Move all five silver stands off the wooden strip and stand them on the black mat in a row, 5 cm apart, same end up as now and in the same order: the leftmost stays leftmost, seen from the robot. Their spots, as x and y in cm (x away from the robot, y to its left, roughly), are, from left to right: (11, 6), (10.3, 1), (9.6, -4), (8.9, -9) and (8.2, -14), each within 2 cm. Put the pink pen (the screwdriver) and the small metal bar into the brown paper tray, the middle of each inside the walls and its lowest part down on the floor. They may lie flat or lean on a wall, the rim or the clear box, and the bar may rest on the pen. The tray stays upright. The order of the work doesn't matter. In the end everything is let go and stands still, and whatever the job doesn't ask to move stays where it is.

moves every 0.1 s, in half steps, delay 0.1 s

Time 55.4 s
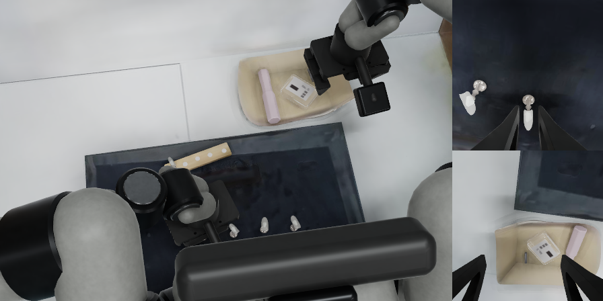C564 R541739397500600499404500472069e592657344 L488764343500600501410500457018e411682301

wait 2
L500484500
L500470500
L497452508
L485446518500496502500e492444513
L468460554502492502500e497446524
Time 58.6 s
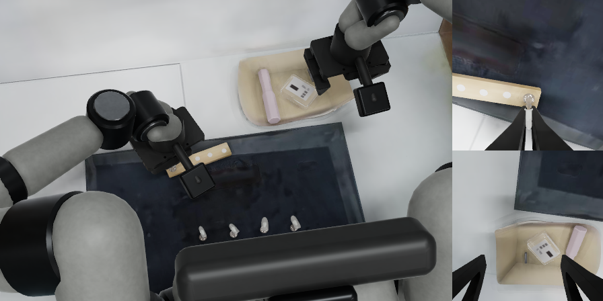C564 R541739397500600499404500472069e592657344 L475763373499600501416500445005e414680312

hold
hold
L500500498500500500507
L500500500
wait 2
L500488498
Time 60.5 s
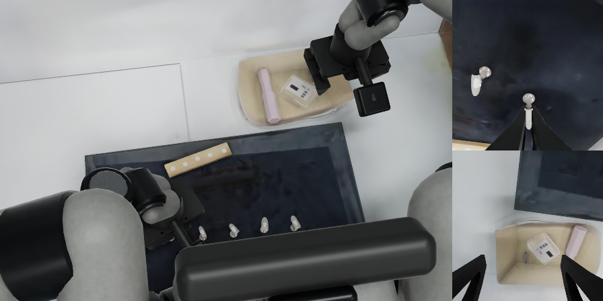C564 R541739397500600499404500472069e592657344 L475762341499600500416500445005e407669296

L496514512
L497504518
L499502508
L499500506
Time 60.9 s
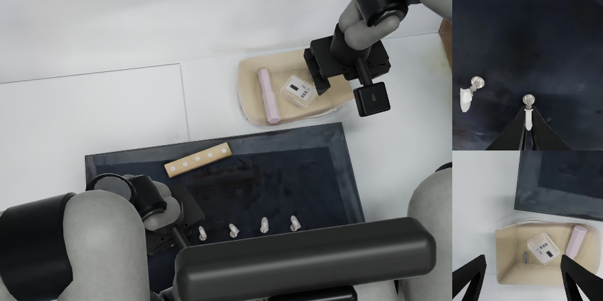C564 R541739397500600499404500472069e592657344 L475765341499600501416500446005e408669298

L497500506
L497500506
L497500504
L497502504
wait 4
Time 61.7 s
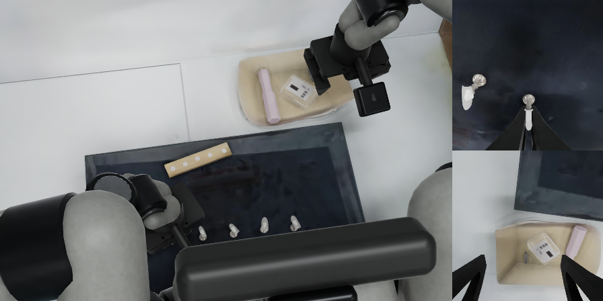C564 R541739397500600499404500472069e592657344 L475765342499600501416500446005e408669298

L498500500500500500514
L498500500500500500514
L500500500498500500510
L504498499
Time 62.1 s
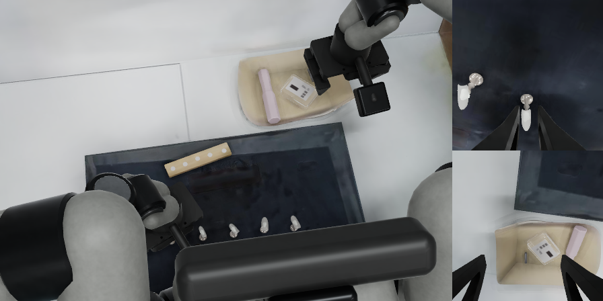C564 R541739397500600499404500472069e592657344 L474765342499600501416499445017e408669298

hold
hold
L502480500
L502464500
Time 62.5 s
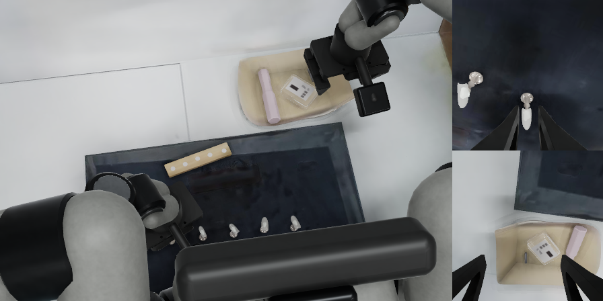C564 R541739397500600499404500472069e592657344 L474765342499600501416500445018e408668298

L494438501500500500508
L479422509500500502508
L445422520500500502537e498408471
L419430531502500502533e501404464
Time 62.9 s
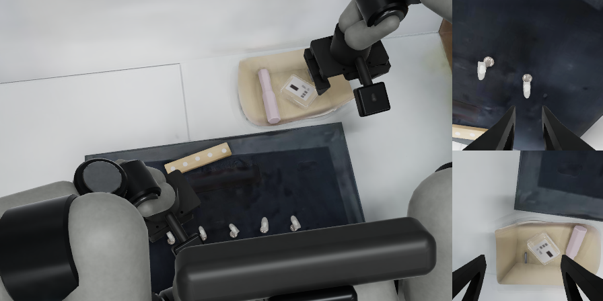C564 R541739397500600499404500472069e592657344 L473753343500600500416500446031e407660295

L421450531504496503532
L447466521502496502515
L480488501498500500507
L494496499
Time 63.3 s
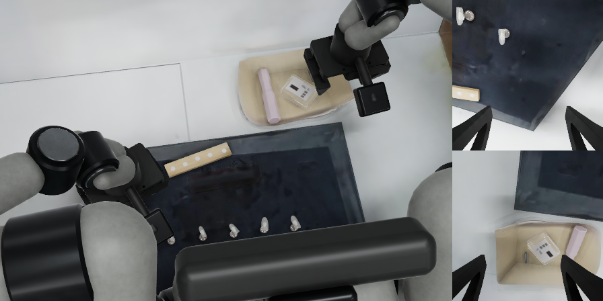C564 R541739397500600499404500472069e592657344 L461744348498600502416500446069e407648290

hold
hold
hold
hold
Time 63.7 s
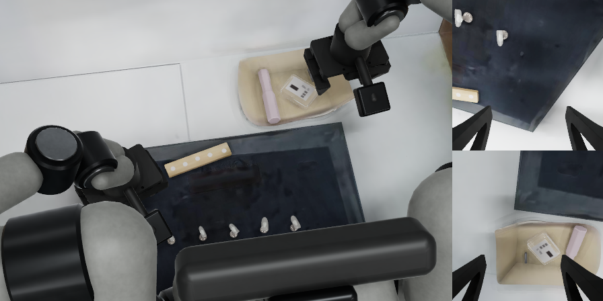C564 R541739397500600499404500472069e592657344 L461744348498600502416499446069e407648290

hold
hold
hold
hold
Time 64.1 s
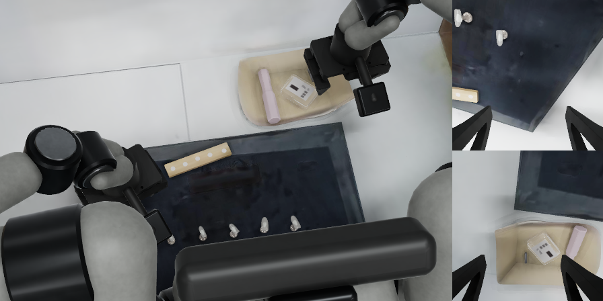C564 R541739397500600499404500472069e592657344 L461744348499600501416500446069e407648290

hold
hold
hold
hold
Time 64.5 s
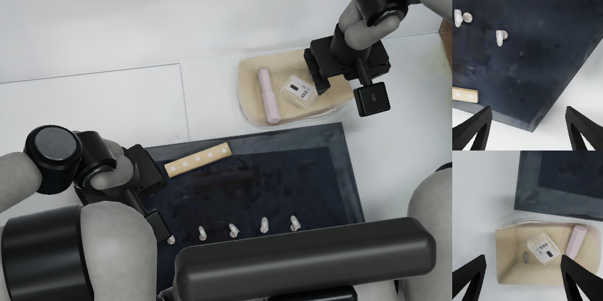C564 R541739397500600499404500472069e592657344 L461744348499600501416500446069e407648290

done
